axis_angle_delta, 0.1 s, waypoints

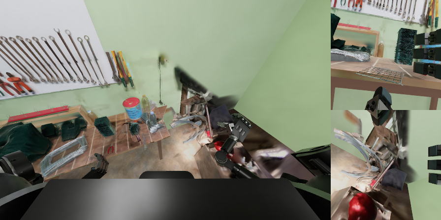R 524 -480 235, 61 20 -77, -20 98 10, 114, tips -112 -40 144, -161 -173 131, -136 -196 131, -109 -214 122. L 285 577 9, 70 70 -17, 60 -43 68, 79, tips -112 54 138, -132 141 136, -108 163 138, -83 181 130. Base. Camera 40 2 837, 73 1 -68, 0 -100 -1

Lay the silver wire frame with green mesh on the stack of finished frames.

right position: 0.0 0.1 -0.1; rotation: -0.64 0.34 -0.69 0.3; middle: 0.1 0.1 0.0; ring: 0.1 0.1 0.0
left position: 0.8 0.4 0.0; rotation: -0.10 0.07 0.99 0.5; thumb: 0.0 0.0 0.0; index: 0.0 0.0 0.0; middle: -0.1 0.1 0.0; ring: -0.1 0.1 0.0
base: 0.0 0.0 0.0
